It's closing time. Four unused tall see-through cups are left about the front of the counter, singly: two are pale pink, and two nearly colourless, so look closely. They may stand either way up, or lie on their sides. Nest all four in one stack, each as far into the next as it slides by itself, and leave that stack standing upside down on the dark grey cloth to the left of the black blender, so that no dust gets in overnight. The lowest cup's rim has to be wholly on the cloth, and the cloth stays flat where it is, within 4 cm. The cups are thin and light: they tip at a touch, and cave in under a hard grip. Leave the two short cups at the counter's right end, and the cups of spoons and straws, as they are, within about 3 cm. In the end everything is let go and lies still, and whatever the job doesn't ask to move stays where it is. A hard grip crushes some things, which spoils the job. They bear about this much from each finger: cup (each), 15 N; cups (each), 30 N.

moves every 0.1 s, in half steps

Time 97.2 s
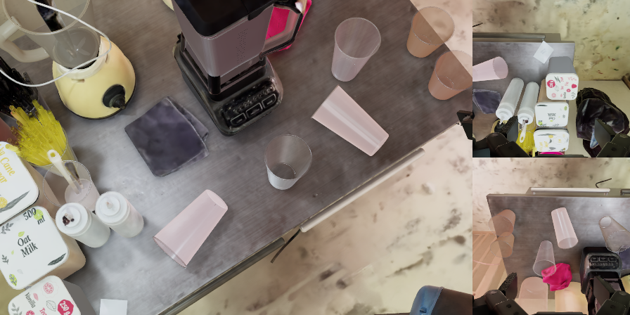C574 R588699327476587542415502447087 L433702230476588541415502448087

R489508499502494505500 L506510510496506500500
R478516499502488508500 L512518520492510502500
R447536497508472523500 L528542545482524504500
R425550496513460534500 L540560560474534506500
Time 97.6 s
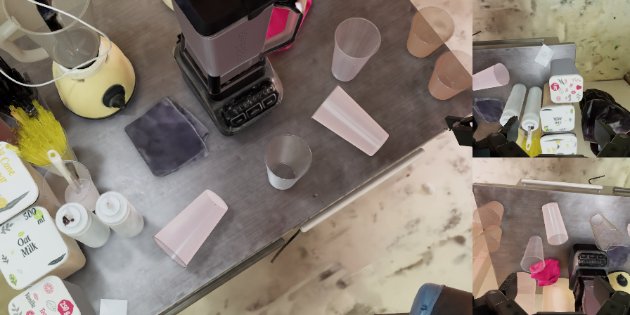C574 R584702326468585541419499441087 L435705233478590538412498453087

R398560495524450556500 L556586582464546508500
R387564494529448568500 L563596593459548508500
R384560492532458583500 L566600601459550508500
R388556489530468591500 L568598602460548506500
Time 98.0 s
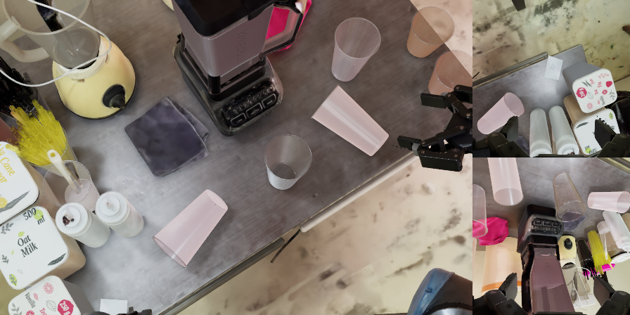C574 R561715325421549536450481416087 L448725252483597519402485488087

R397554490524486599500 L568598602463548505500
R404556489518496601500 L568598602463546505500
R424548489511506581500 L566598601464546503500
R453540495505512550500 L543562564478528502500
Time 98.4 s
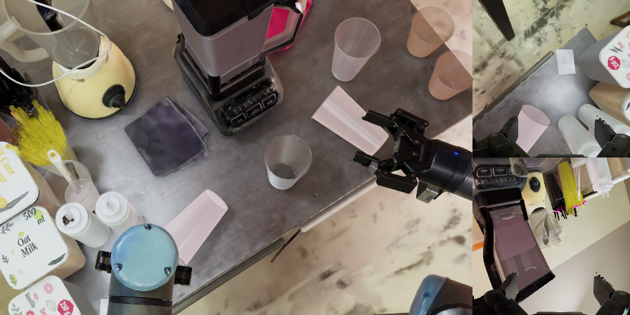C574 R545724323407493537467467412087 L460742270483599501403483520087

R455548499501522544500 L543564564478526502500
R451566498502534538500 L550572577477530501500
R446578496503542533500 L568598605470540500500
R461582493504548509500 L566600601471540498500
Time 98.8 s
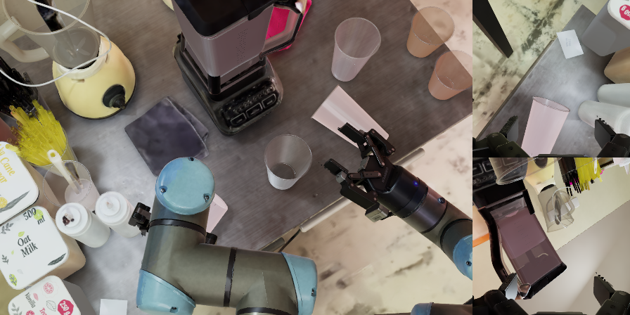C574 R537736323421473556456460420087 L469757285482598490410487541087

R465588481504546497500 L567602600471538498500
R480598466506546480500 L551604582470534502500
R487608457504546472500 L538600564470530502500
R494626452504540459500 L519576535476522503500
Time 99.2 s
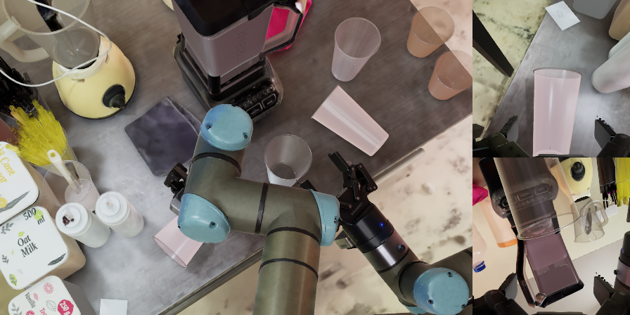C574 R533752318437478574433467433087 L478773298478595477420496559087

R495638454502534449500 L511552522484514500500
R493634471502522449500 L503522506493506501500
R489622483502516454500 L503510504
R489584494502508467500
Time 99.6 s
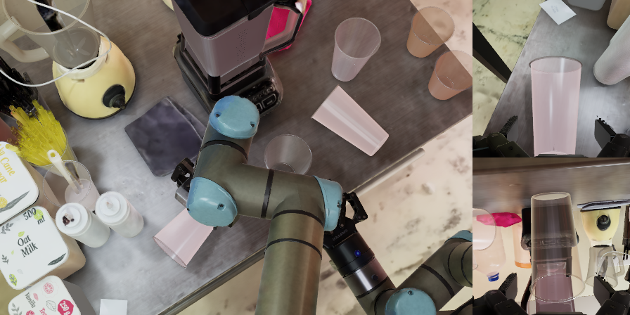C574 R532776312446495584416491446087 L479780301476593471423500564087

R494556494501504478500
R498522499500500491500
R498512499
hold
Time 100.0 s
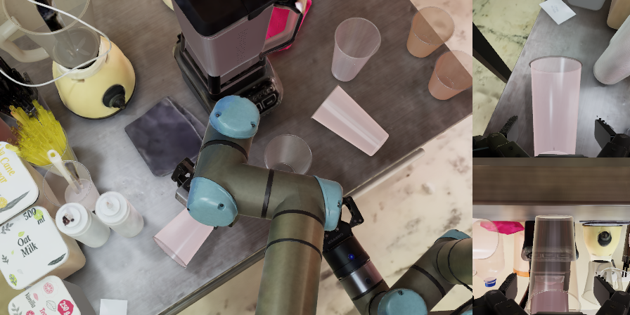C574 R531783311447500585415500447087 L479780301476593472424500564087

hold
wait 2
R494500511 L498512499
R489500521 L496522498
R473502547 L490550490
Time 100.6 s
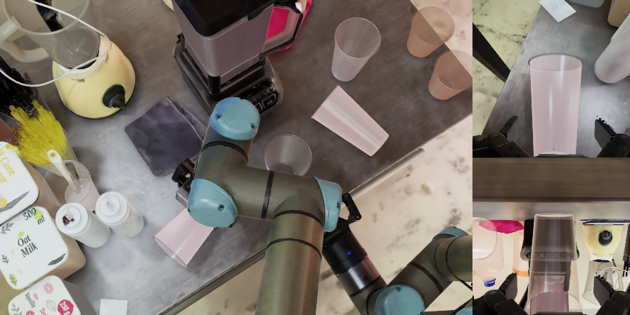C574 R529783314447499585415500447087 L479782301476593472424500565087

R460504565 L482570483
R454504573 L478580477
R459504569 L480574478
R471504550 L485554481
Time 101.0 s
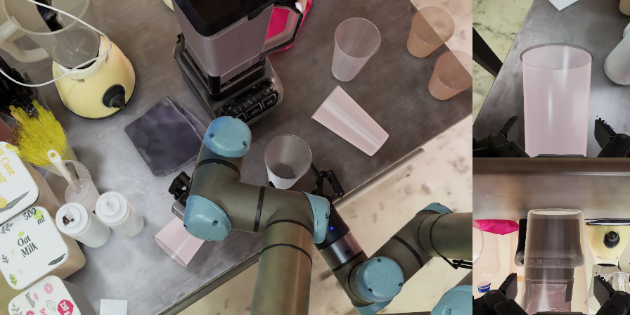C574 R522783326447499585415500447087 L476796297476593472424500565087

R481502535 L489538487
R490502515498500499481 L495518493500502500486
R495502509498500499481 L496510495500502500486
R499504502498500499482 L497502496500500500487
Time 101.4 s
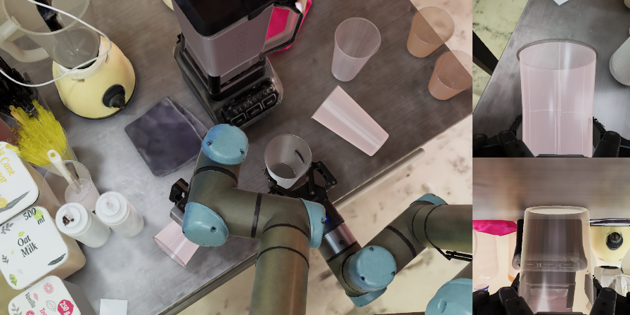C574 R520783329447500585415500447069 L475799296476593472424500565074

hold
R500490500 L499488497
R500480500 L499478497
R500452500 L500452500
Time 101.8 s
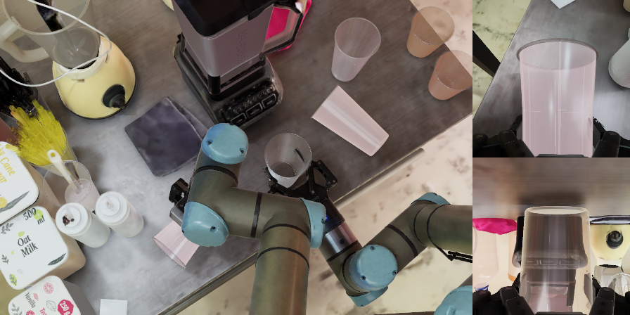C574 R520781329447500585415500447068 L475797296476593472424500565074

R500436500 L500434500
R500440500 L499438502
R500458500 L498454499
R500482500 L498478499
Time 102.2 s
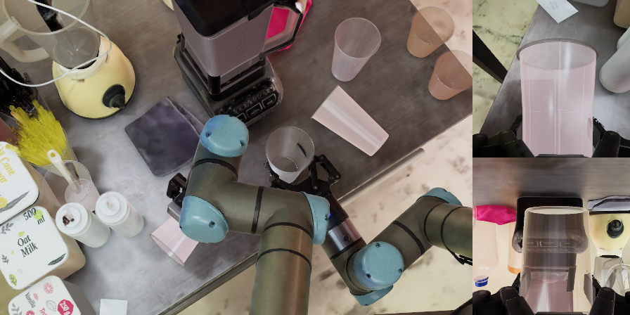C574 R520772329447500585415500447068 L475788296476593472424500565074

R500490500 L498488499
hold
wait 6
L501488498498496499500
L502474496496492500500
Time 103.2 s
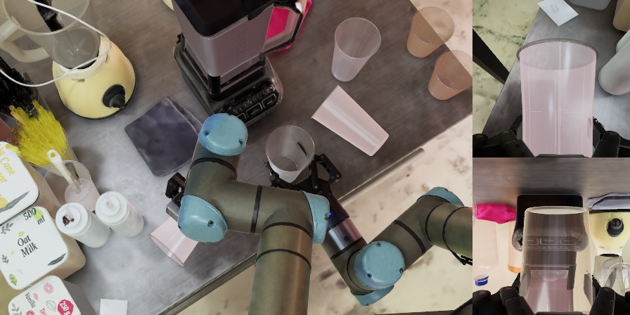C574 R520771329447500585415500447068 L475786296476593471423501564074

L501438494493482501500
L499414490490474501500
R492498498497500510500 L487380491488472505500
R481494497492500519500 L476366494485476508500
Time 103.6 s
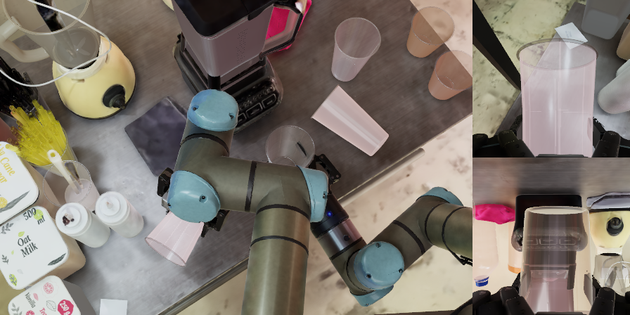C574 R519771329447500585415499447068 L474772294480591463415503553074

R453486490479500543500 L460356503487484507500
R432480486467498562500 L449362514491490504500
R411476479455498583500 L436372522501496503500
R405474478451498592500 L428376529506500501500
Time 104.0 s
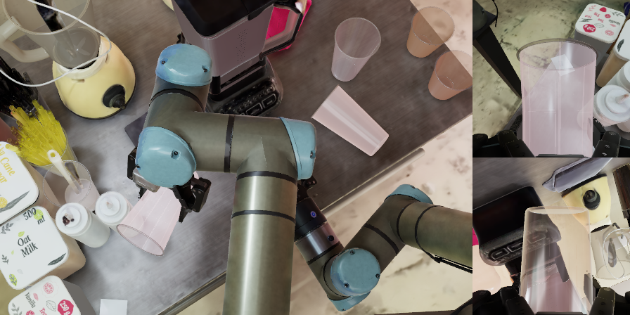C574 R506766327447496585427451452068 L464742297480588457411502546074

R397472476450498598500 L418380531512500499500
R400474478450496598500 L417382532514498499500
R400474483450496598500 L425398530514496496500
R403474486449494600500 L436410527512496495500
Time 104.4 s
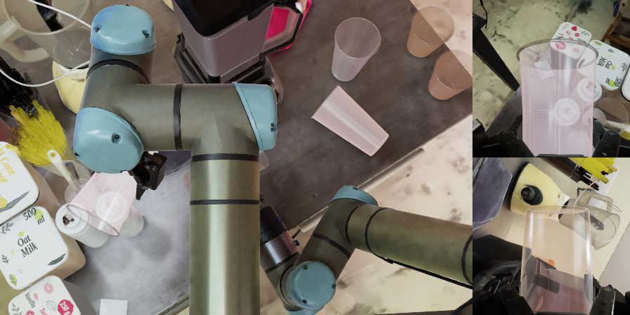C574 R487761323450491586475406476068 L449721302482592465411500545074

R408478498449494600500 L457442517506496497500
R411486509449494600500 L471462512
R414500529449494600500 L488488505
R415512543449496600500 L494496503
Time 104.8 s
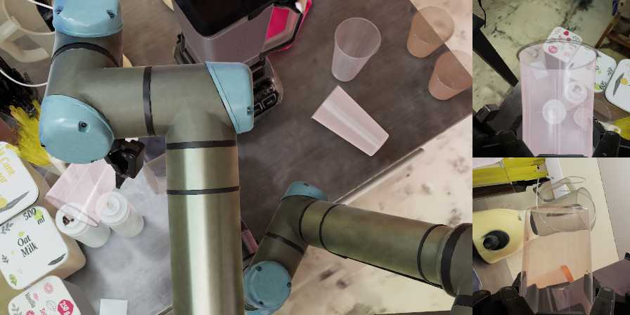C574 R471758326453488588539408508068 L444714304483593466410499543074

R425528564448498597500 L500504500
R430538576449500595500
R446556587449502591500
R460568592448504588500
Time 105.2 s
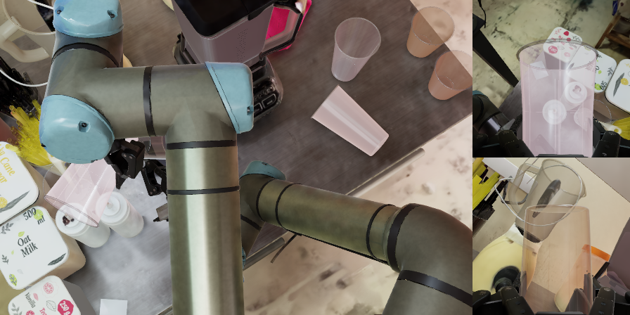C574 R458765340460491591583454532068 L444714304483593466410500543074

R480576583452506576500
R492578573457506568500
R500566546472506544500
R502552530483504527500
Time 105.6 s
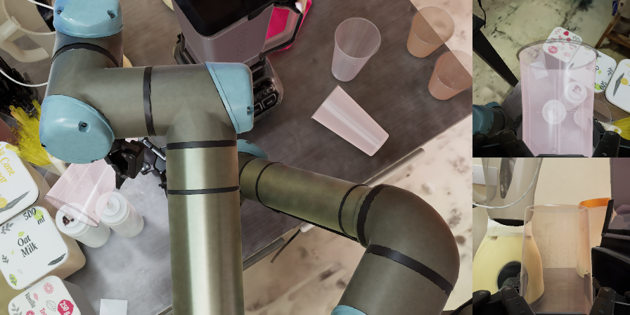C574 R456778351465499594594497535068 L444714304483593466410499543074

R501536510493502508500
R502530505
R502520501500500500519
R501512503500500500519
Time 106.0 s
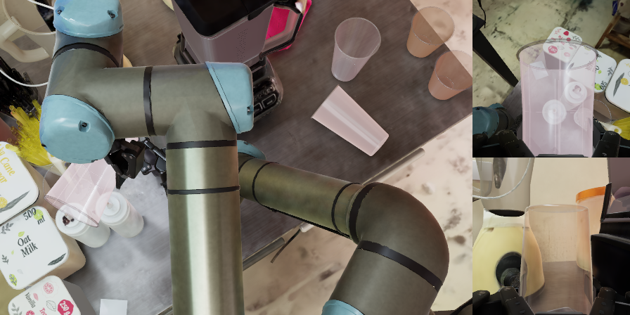C574 R457782352466500594594500534076 L444714304483593466410500543074

R501504503500500500518
R501504503500500500505
R500504500
R500504500
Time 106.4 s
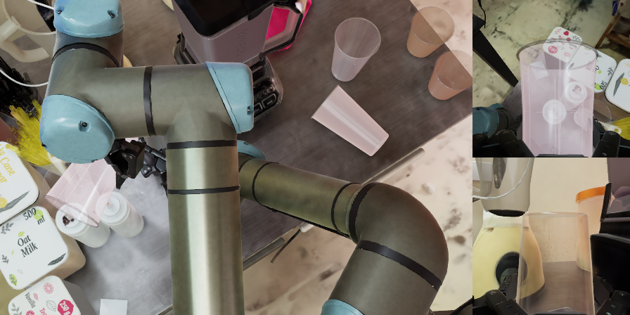C574 R457782352466500594594500534087 L444714304483593466410500543074

hold
hold
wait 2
R505496487
R510492473
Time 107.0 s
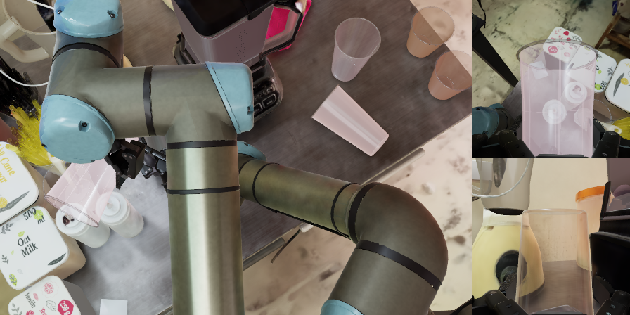C574 R457783351466500594594500534087 L444714304483593466410500543074

R523476435
R531466408
R536462404480476525500
R534466421460450553500
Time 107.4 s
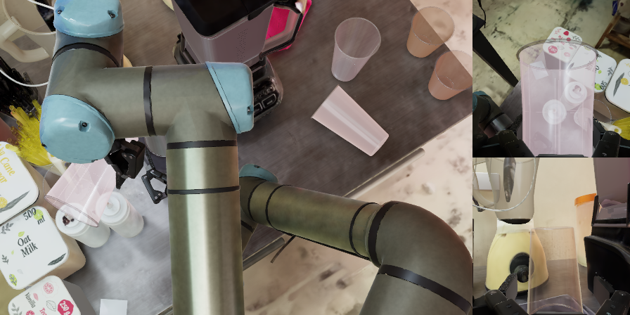C574 R463778336458503591590511542087 L444714304483593466410500543074

R549454434442434566500
R566442436441438559500
R585426452444444545500
R592422468451450537500
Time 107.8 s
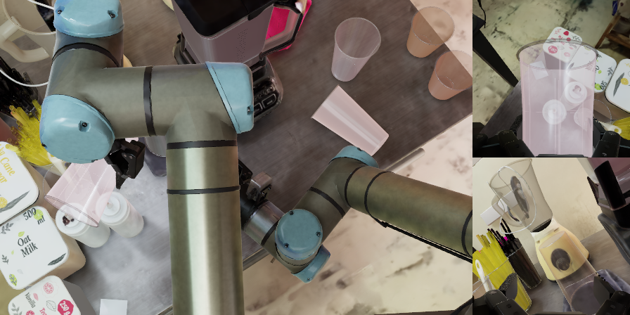C574 R475768325424511564557557558087 L444714304483593466410500543074

R598422496460454528500
R600426508464456524500
R602436530467458519500
R603440537467458519500
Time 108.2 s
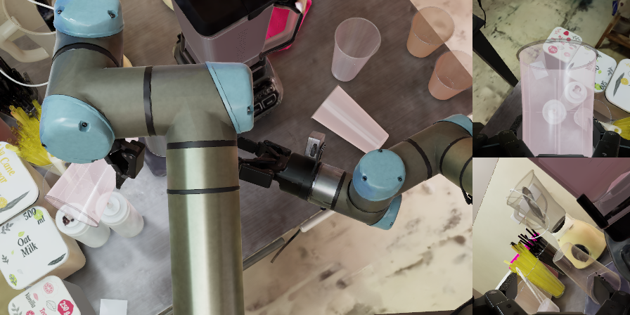C574 R494755328408510537531578555087 L444714304483593466410500543074

R607448555467458519500
R612450562467458519500
R616458572475456516500
R620458576482454517500
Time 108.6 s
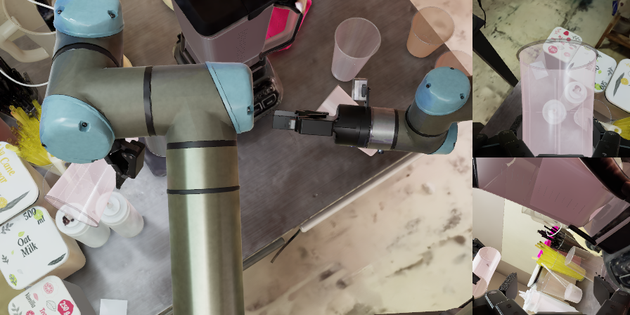C574 R512747338401505512510589545087 L444714304483593466410500543074

R622464586501452514500
R622468593515450510500
R617480599542450502500
R614488605557452499500
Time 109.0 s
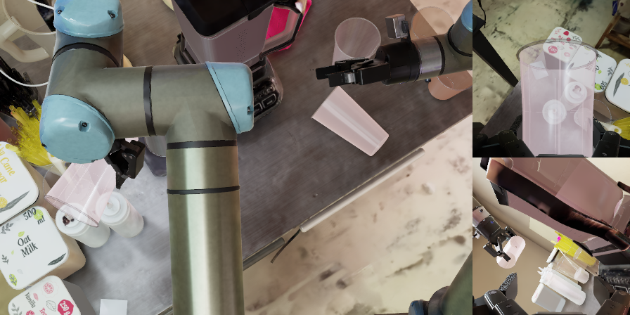C574 R534741355402499480488585552087 L444714304483593466410500543074

R606504607575456495500
R604512611580458495500
R597528611582456494500
R595540610581452494500
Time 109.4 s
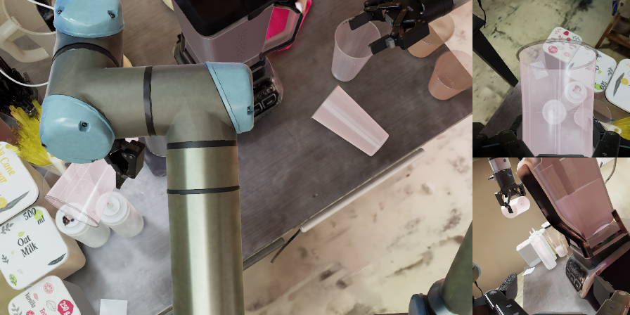C574 R555744377413521455468546583087 L444714304483593466410500543074

R581566603578444494500
R570582597576440498500
R543598573560436503500
R524600552547438505500
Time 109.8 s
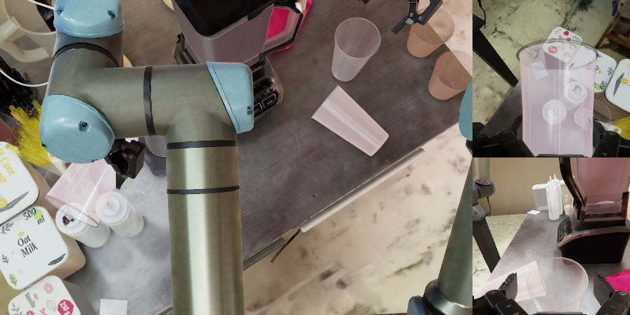C574 R567756393431544442441512580087 L444714304483593466410500543074

R506578526528454504500
R502552513518470505500
R500522504508486502500
R499510502504494502500
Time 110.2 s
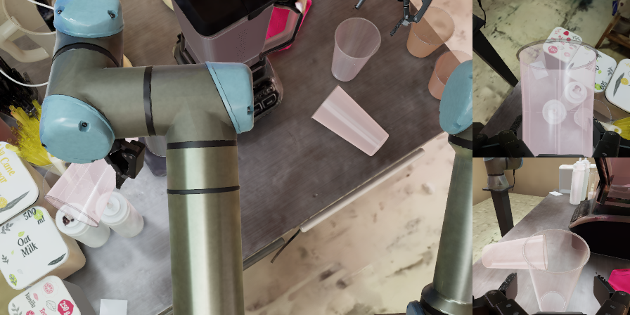C574 R568768396444551435424500565087 L444714304483593466410500543074

hold
hold
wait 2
R495506497
R490512493499498502500
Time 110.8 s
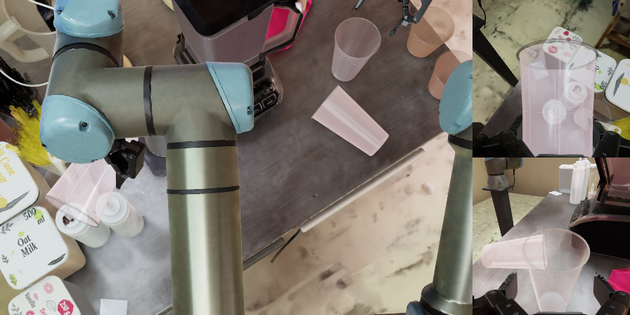C574 R568769396444551434424500565087 L444714304483593466410500543074

R480528482492496507500
R471538473485492510500
R463554459473492520500
R459556453466490525500
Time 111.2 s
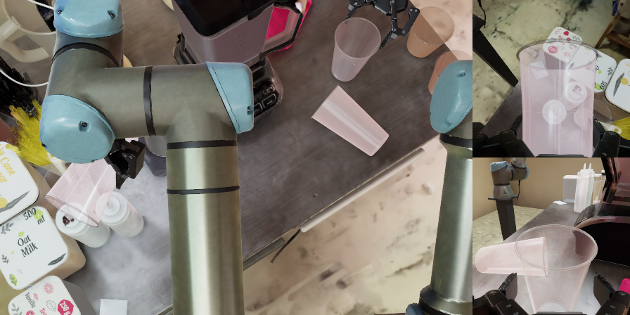C574 R564775392444542429421500562087 L444714304483593466410500543074

R466548454464492528500
R470534459466492525500
R479518471474496518500
R484510480482496513500
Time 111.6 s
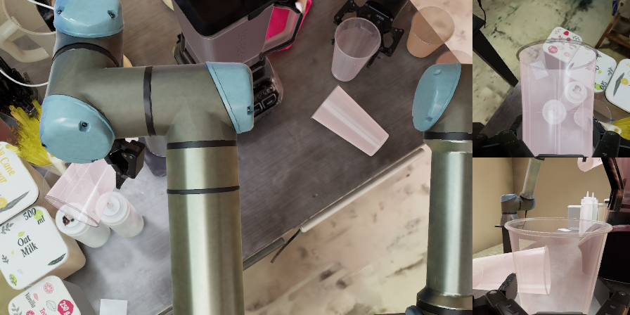C574 R558783384443517420418500558087 L444714304483593466410500543074

R492504489490498506482
R497502494496500503482
R499500497498500499483
hold
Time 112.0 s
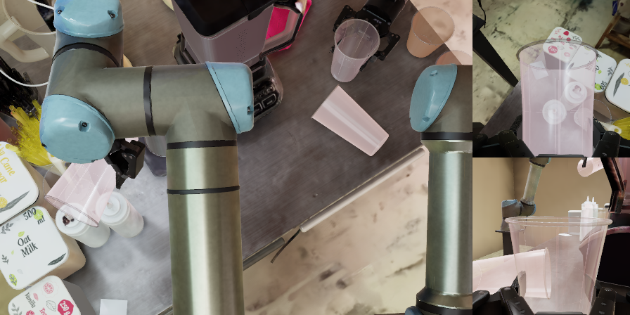C574 R557783383443512419418500558069 L444714304483593466410500543074

R499486502
R499476497
R498450499
R500432500
